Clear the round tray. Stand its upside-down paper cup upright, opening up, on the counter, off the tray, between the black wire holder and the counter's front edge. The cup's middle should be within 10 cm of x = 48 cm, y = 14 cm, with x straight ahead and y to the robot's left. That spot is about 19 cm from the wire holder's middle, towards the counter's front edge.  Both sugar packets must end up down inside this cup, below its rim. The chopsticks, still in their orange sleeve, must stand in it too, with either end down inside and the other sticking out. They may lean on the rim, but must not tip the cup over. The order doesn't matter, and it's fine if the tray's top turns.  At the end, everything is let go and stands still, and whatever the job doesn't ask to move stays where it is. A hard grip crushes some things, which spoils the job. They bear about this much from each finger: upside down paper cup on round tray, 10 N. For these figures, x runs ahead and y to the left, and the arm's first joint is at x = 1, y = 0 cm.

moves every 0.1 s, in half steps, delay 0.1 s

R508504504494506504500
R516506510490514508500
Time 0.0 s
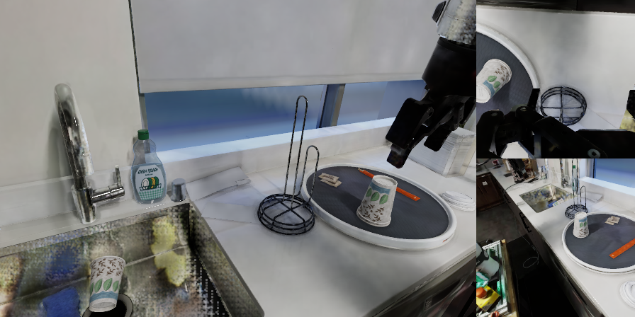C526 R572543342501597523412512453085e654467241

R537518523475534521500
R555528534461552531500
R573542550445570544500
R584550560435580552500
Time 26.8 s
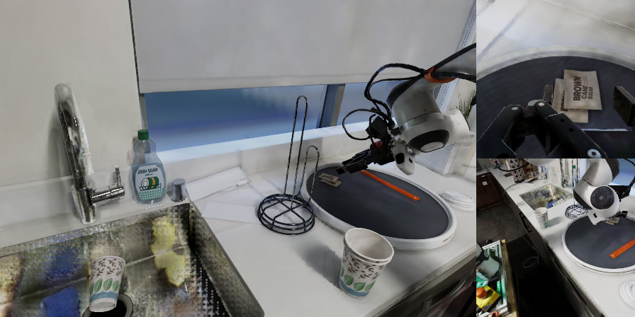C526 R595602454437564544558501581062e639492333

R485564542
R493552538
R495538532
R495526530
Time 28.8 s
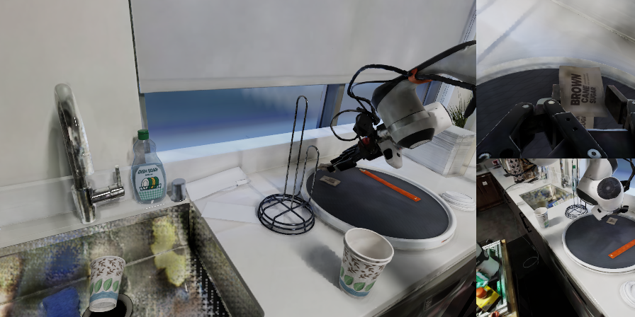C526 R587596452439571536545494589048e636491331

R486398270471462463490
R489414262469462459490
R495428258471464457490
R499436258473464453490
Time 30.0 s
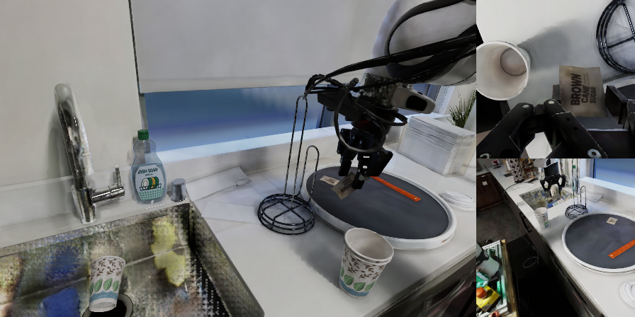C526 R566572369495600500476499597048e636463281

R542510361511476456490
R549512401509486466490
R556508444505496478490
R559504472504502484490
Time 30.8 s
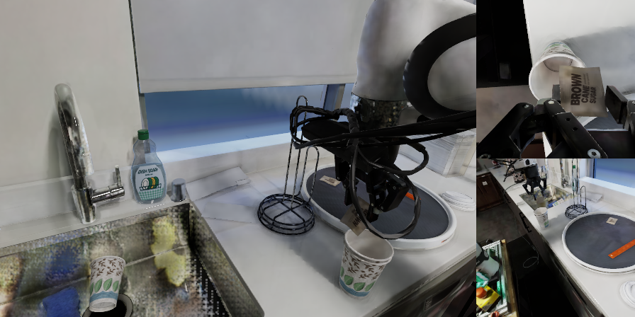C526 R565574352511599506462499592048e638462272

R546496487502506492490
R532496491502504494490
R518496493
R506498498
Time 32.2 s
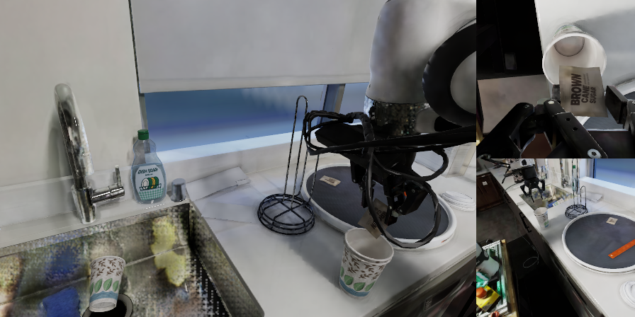C526 R572574350516598506464500593048e640462269

R494500502
R496500502
R496498502
hold
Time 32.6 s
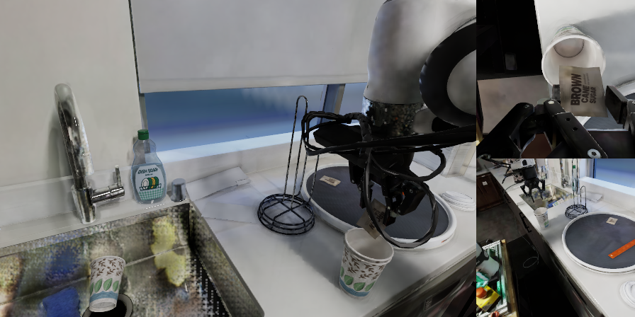C526 R571574350516599506464500593048e640462269

hold
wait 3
R502508498
R502514498
R504534496
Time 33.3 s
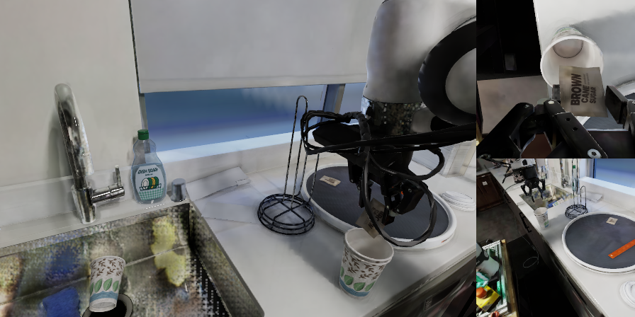C526 R571574350516599506464500593048e639462270

R504550496
R506566496
R504576496
R504570496
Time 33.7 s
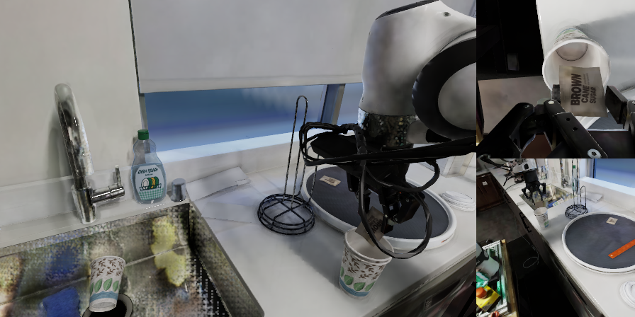C526 R572581350517598504464502593048e637462273

R502560498
R502542500506500504490
R500526500506500504490
R500516500506500504490
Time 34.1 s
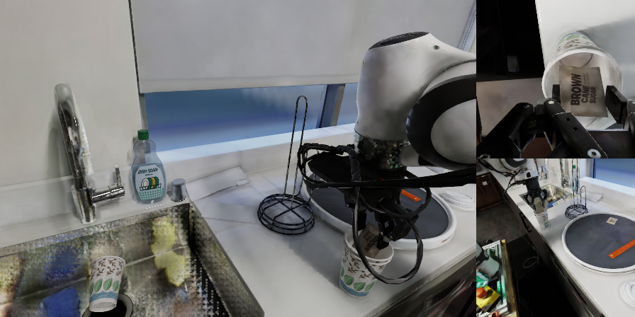C526 R572588349517598504464502593048e636462276

R502508500506500504490
R502508500506500504514
R502508500504500504513
R502506500504500504513
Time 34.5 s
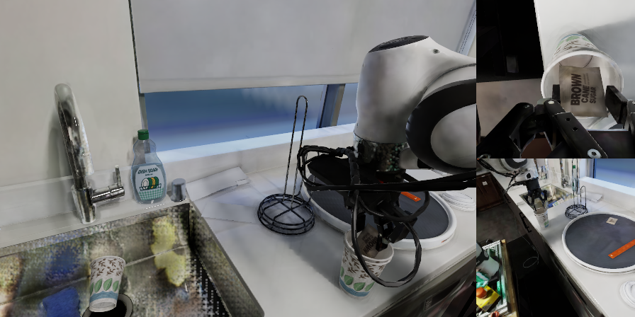C526 R571588349517599505464502593053e635462276

R504504500504500502507
R506494502504502502500
R508484506502504504500
R517466528498514514500
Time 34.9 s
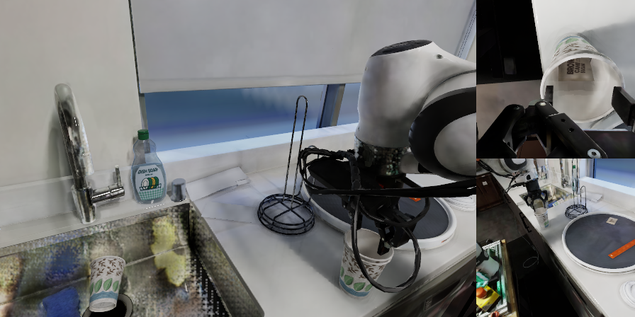C526 R571589349516599506464500593060e636462276

R525454549493524524500
R541452589487542544500
R551454623484552558500
R558468652484558568500
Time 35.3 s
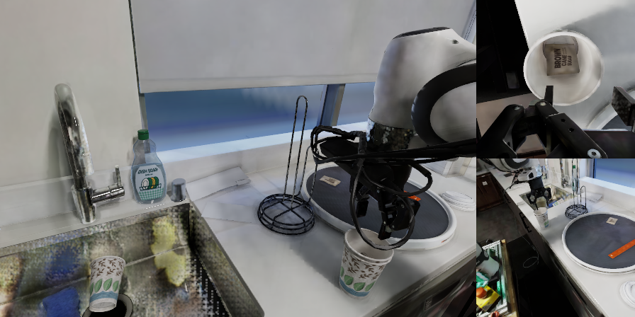C526 R575585357504600502479499598060e638462275

R559482668486560570500
R551498679494558568500
R541510685500554566500
R535522691508550560500
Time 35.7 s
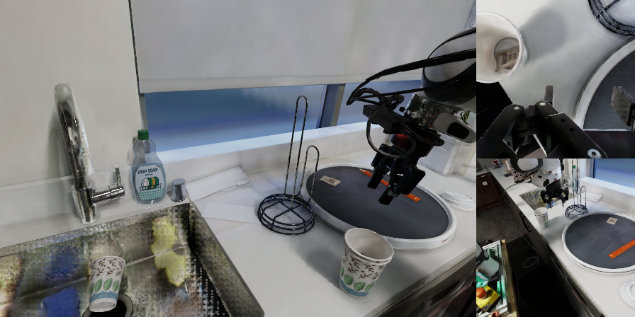C526 R588581384465594504516502599060e641463283

R534530695512548554500
R534536699517548548500
R534538703521548543500
R534548703525546539500
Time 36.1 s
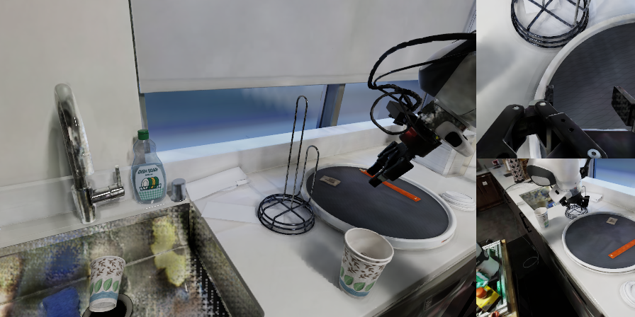C526 R596585409446581523542502591060e639467298

R534556703525544535500
R527564689523540527500
R519570674521536523500
R506562638516526516500
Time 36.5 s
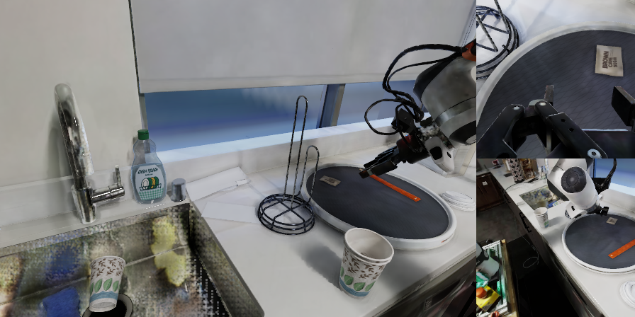C526 R602592430442571541559502581060e637474313

R495550608512516512500
R490528574510508506500
R490508554508504504500
R489494538508502504500
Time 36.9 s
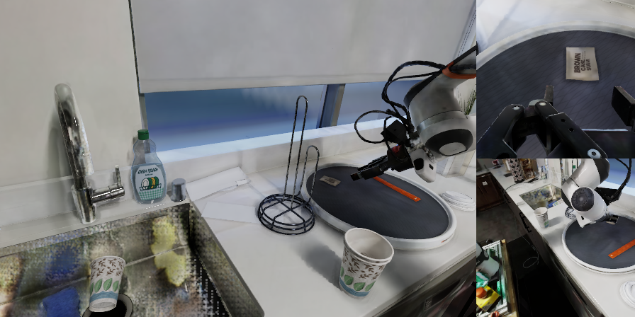C526 R604601442443567548566502575060e636483324

R491490530508502504500
R491490526508502504500
R491492524506502502500
R493496520
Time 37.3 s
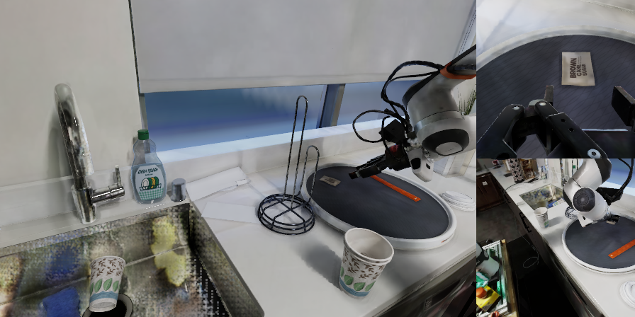C526 R603600444443565550567501574060e636484325

R496500514
R498502508
R500504504
hold
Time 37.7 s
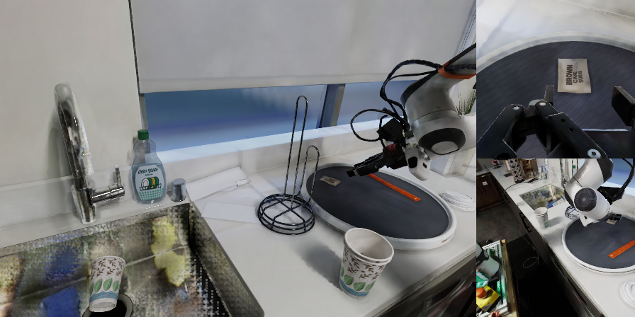C526 R602600446443564551567501574060e636485326

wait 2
R500496498
R500498498
R500498496
R500498496
R500498496
R500498496
R492502502
R486504508
R467516527500498500500
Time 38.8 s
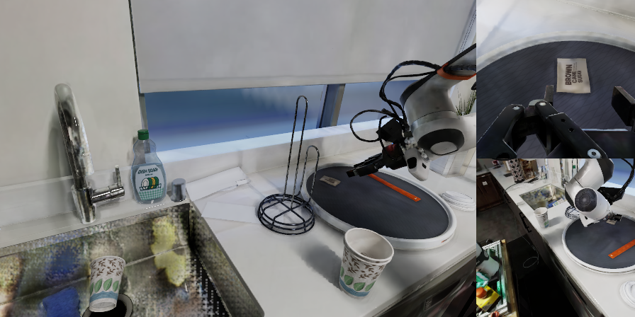C526 R602600446443564551567501574060e636485326

R451528543
R443548554
R442564558498498500500
R455570549
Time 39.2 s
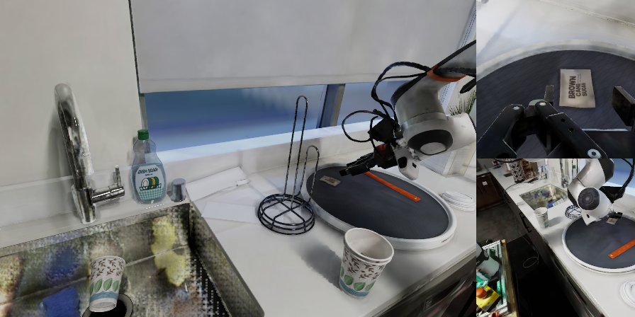C526 R596602450442564551565500576060e634488329

R471570541
R487558530
R495546522
R497530518
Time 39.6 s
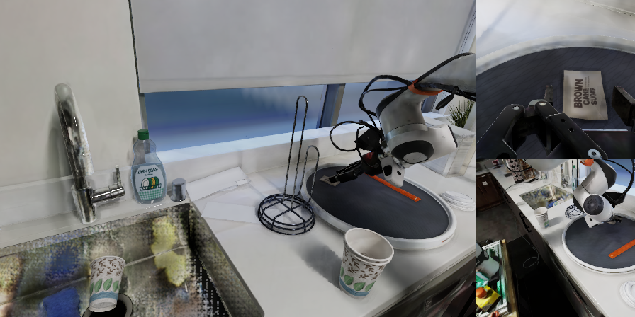C526 R592611454441564549565501576060e632496335

R496520514
R496510512
R496506510
R496504508
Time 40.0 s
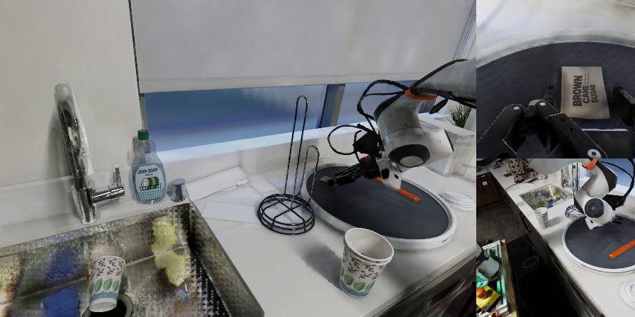C526 R592613455441564549565501576060e631498336

R498506508
R496506506502500500460
R496508506502500500460
R498506504500500500460
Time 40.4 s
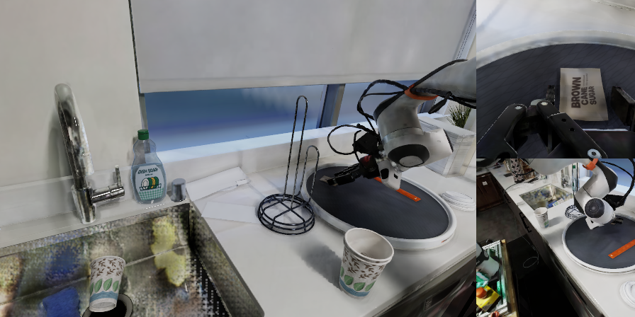C526 R592614455441564550565501576053e631499337

R498504502500500500460
R498490494500498498460
R498474488500496498460
R493438462498488494460
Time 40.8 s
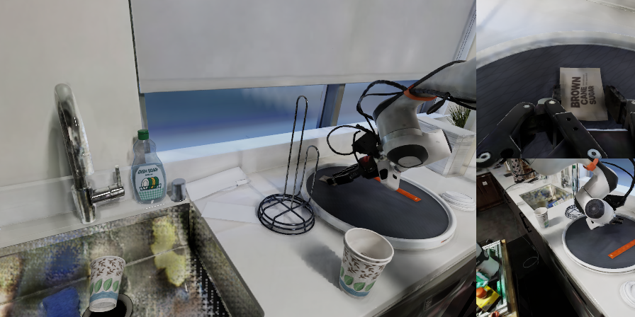C526 R591614456441564550565501576047e631499337

R488402436496480490490
R483370390488468484490
R478352347481460481490
R474356305475454477490
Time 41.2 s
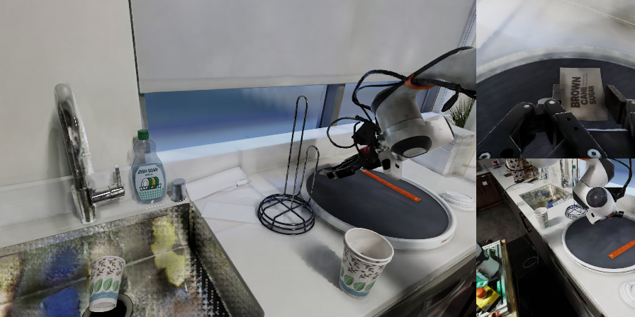C526 R589604453441567545557496582047e631492332

R476372275469452473490
R479394252465450467490
R483412242465452461490
R487428240469452455490
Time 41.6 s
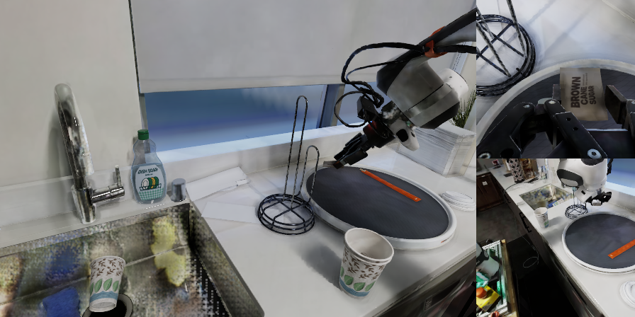C526 R582585430444580523534497594047e632476314

R491438240473452449490
R495448242480450443490
R499454246486450436490
R501464250496448432490
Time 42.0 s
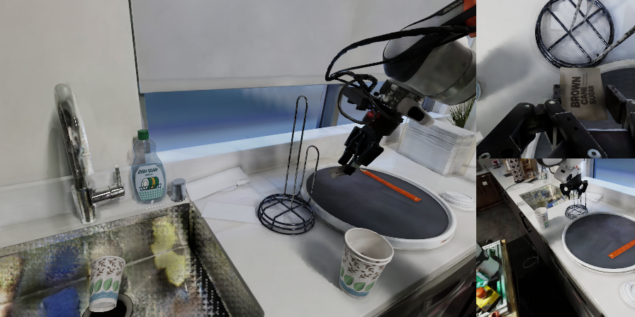C526 R575576399463593502507500600047e635467295

R505474254506446428490
R514490274512448430490
R522504295516452434490
R536512347515466448490
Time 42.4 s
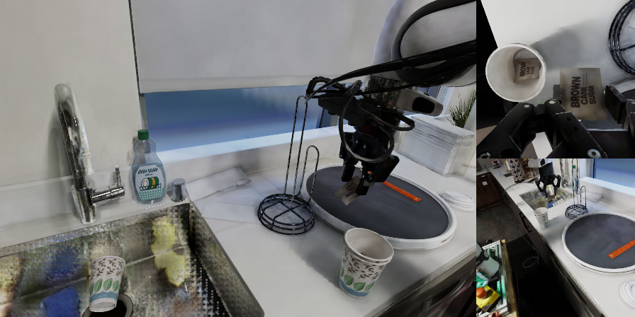C526 R566572363498600501473499596047e638462278

R547516393511480460490
R556512442505492472490
R559506472503500480490
R556502486502504486490
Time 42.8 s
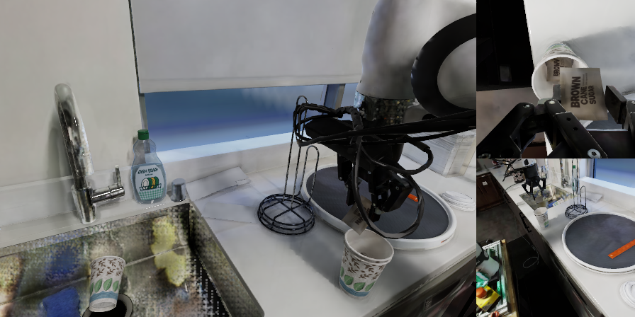C526 R565574351510599506462498593047e639462272

R554500488502504488490
R552500489502506488490
R552500489502506488490
R544498489500504490490
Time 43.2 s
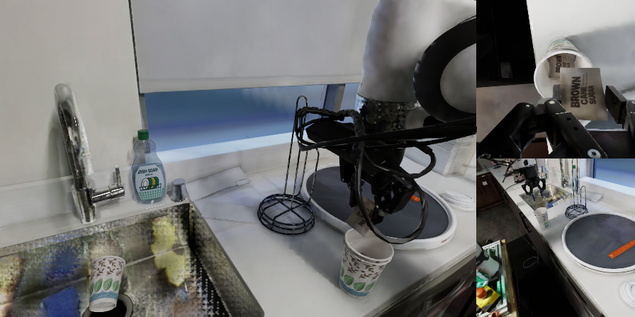C526 R568574350513599506463499593047e640462271

R532496491500502494490
R518496495
R506498498
hold
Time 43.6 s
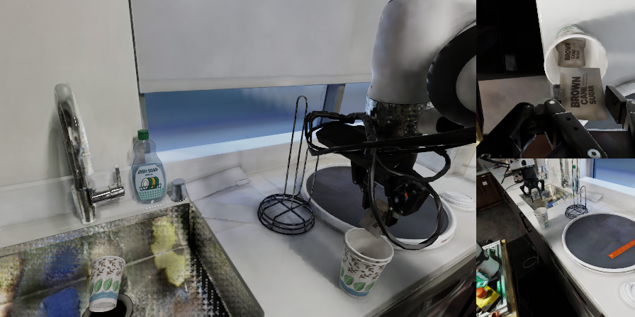C526 R572573349516599506464500593047e641462269

R496502502
R494502502
R494502502
R494502502
R494502502
R494502502
R494502502
R494502502
R494510502
R494514502
R494532502
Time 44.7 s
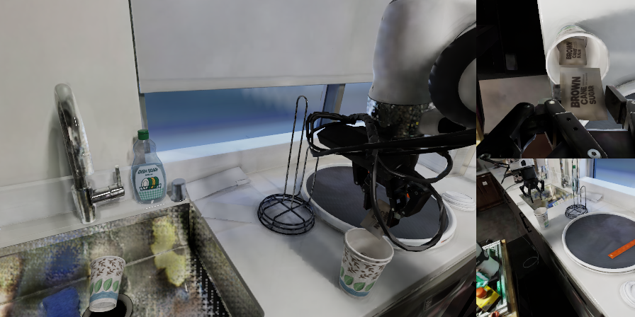C526 R573574349516599506464500593047e641462269

R494548504
R494564504
R496576504
R498570502
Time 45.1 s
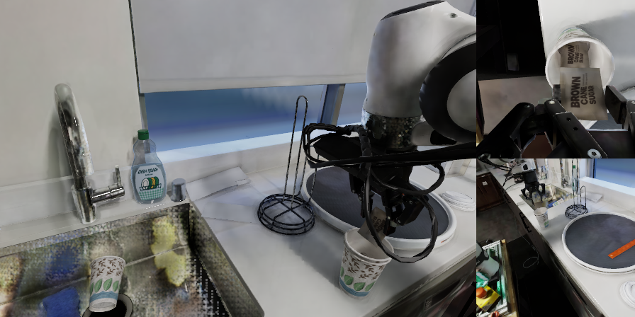C526 R572581349517598505464502593047e639462273

R498558502
R498538502
R498524504504500504490
R498512504506500504490
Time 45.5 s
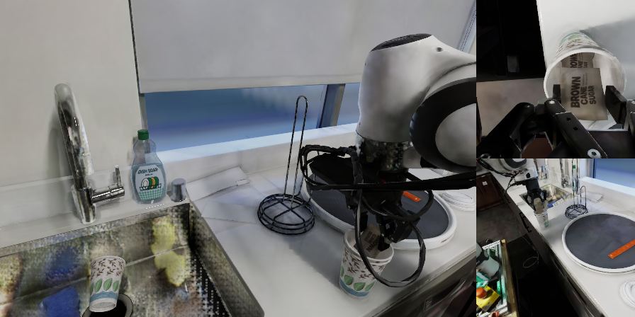C526 R572588349517598504464502593047e636462276

R498506502506500504490
R498506502506500504514
R500506502504500504514
R500504502504500504514
